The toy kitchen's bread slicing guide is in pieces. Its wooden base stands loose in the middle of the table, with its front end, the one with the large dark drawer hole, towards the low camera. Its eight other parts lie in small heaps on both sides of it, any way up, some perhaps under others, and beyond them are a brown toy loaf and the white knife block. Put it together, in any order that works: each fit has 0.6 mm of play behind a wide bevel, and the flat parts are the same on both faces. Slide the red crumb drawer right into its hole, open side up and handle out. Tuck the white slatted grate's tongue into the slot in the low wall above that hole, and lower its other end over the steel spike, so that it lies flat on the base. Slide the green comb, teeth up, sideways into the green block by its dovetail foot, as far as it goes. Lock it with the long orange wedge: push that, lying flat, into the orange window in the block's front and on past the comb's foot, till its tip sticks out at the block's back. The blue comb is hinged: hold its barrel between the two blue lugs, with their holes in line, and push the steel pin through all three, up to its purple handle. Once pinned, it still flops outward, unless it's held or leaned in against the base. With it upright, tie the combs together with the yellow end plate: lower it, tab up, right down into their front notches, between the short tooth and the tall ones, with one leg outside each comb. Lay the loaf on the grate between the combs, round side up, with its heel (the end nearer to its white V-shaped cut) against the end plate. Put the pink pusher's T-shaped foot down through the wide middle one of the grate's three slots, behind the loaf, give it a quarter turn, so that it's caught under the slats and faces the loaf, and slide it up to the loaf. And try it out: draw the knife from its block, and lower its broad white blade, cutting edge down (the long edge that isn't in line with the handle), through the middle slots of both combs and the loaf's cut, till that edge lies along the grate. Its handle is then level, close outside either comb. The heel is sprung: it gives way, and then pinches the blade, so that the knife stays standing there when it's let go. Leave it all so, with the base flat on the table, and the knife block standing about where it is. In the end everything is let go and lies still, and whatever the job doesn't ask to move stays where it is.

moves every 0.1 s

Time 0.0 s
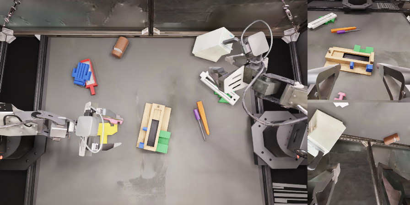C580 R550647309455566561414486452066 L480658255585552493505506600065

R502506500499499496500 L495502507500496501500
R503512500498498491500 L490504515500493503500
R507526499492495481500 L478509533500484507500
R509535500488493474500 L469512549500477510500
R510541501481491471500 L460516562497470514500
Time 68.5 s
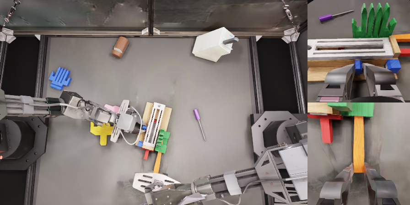C580 R504693221497600502598503479017 L497689259579556477528500596012

R504501517
R504501517
R504501518
R504501519
R504501520
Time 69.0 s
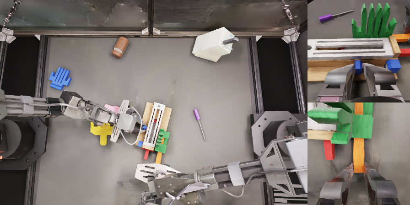C580 R505693228497600502598504479018 L497689259579556477528500596012

R504502518
R504502517
R503502514
R502502512
R501502512
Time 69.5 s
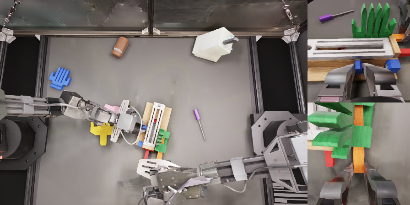C580 R506693230496600501598504480018 L497689259580556477527500596012

R501502512
R501502511
R501503511
R501502511
R500502511
R500502510
R500502511
R500502511
R500502510
R500502510
R500502509
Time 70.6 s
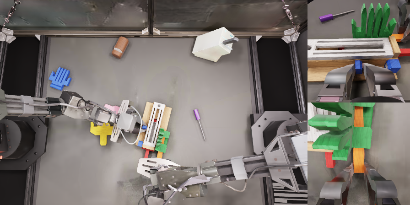C580 R507693231496600501598504480017 L497689260580556478527500596012

R500502509
R500502508
R500502508
R500502507
R500502508
R500502509
R501502511
R501502512
R501503512
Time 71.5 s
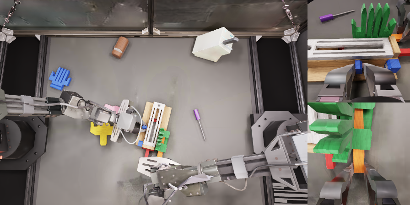C580 R507693232496600501598504481017 L497689260580556478527500596012

R501503512
R500503512
R500502511
R500502511
R500503511
R500503511
R500502511
R500502511
R500503511
R500502506501501500522 L500500499500500500519
R500500500500500500522 L500500500500500500519
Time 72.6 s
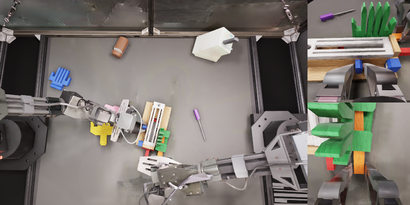C580 R507693234496600502598504480028 L497690260579557478527500596021

R500500500500500500517 L500499500500500500515
R501499490 L501497500
R501496484 L500493500
R500492482 L499490501
R497479476 L492476505501498500500
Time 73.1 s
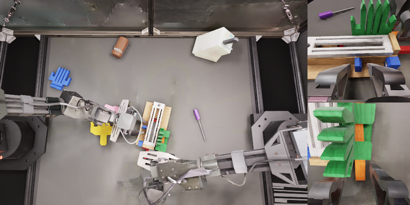C580 R507692236498600503598503479038 L496690260578558478527501596029

R495466470498498502500 L485465511503496501500
R495443474497504508500 L466468528508486507500
R497429481495510512500 L449478543513477513500
R504438496494524512500 L437489551513471519500
R513456509494535508500 L434494552511468522500
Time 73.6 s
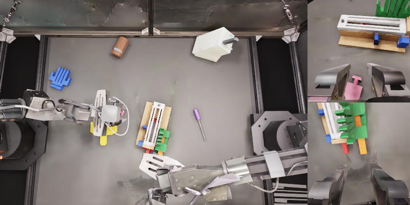C580 R508669234486599500590512457038 L477683275567574508501489599029

R519475518493541504500 L433497552506467524500
R519483522493542503500 L432499550501465525500
R518489521493542503500 L433500547493462525500
R518491520493541503500 L437498547489461525500
R517494519493541502500 L446495544485461522500
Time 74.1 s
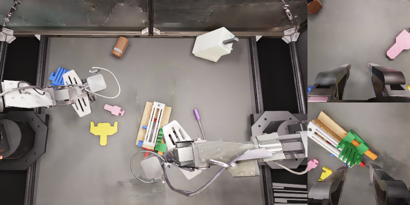C580 R517661249481598501540509409038 L446685296519594527456484588029

R517496520493542502500 L450495540482462520500
R516499520493542502500 L454496537479463517500
R515501520493541502500 L456496536477463515500
R515503521493542501500 L461496533476465511500
R515505521493542501500 L465496531476467508500
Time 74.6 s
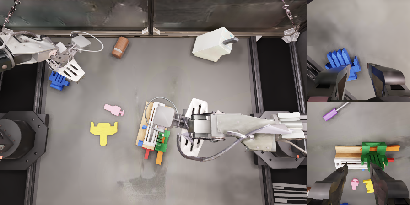C580 R526660262480598504470498405038 L423686310486599493418493557029

R515508520493542501500 L473495526480473504500
R515509520493542501500 L479495523484478502500
R515513521493541500500 L488495517490486500500
R514516521493541499500 L494495513494491499500
R513522519494538496500 L499495510498495498500
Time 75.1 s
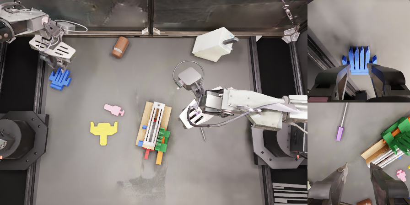C580 R534664274483598507416489447038 L414686316487594468406499534029

R512527517494535495500 L501496508
R507536508495522491500 L502496506
R504543501495511488500 L503495506
R500536494496502490500 L503495506
R497526493497500493500 L503495506
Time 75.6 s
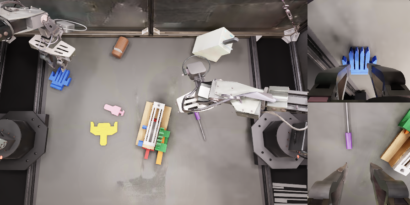C580 R539676279496600504404498473038 L414686316488594467406500533029

R495515493499499497500 L502496506
R493508493 L501497504
R493506493 L500497502
R493506493 L501498501
R494506493 L501498501
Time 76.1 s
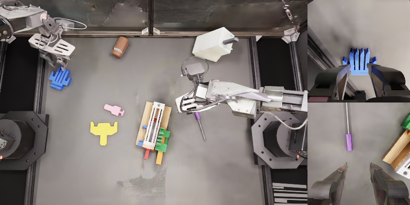C580 R539678279498600504403499474038 L415686317489594468406500533029

R494505493 L501498501
R494503494
R495501496
R496500498
R498500499
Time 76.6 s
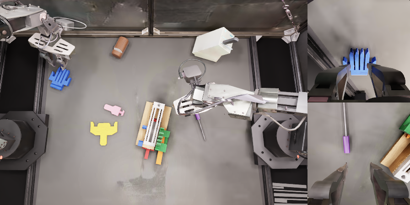C580 R537679278498600504404499473038 L415685318489594468406500533029

hold
hold
hold
R506502499 L500506500500501500537
R510503499 L499512499500501500537
R519511500500499499500 L499519497500500501524
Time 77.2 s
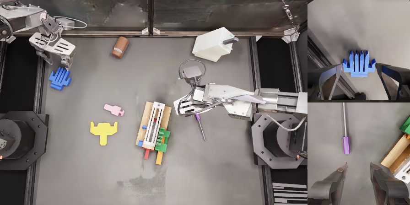C580 R538680277498600504404499472038 L415686319490595470406501533063

R525518500 L497526494498500501506
R521523501 L496526491497500502500
R515524502 L496524491497500502500
R510523502 L496519491497500502500
R509524501 L496515492
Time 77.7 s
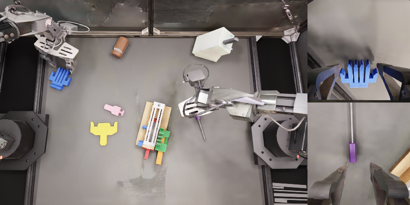C580 R542688278497600504404498472038 L415693319490595471406500533065

R509522501 L495510492497500502500
R509520501 L496508492497500502500
R509515501 L496507492497500502500
R509511500 L496507492
R509508500 L496507492
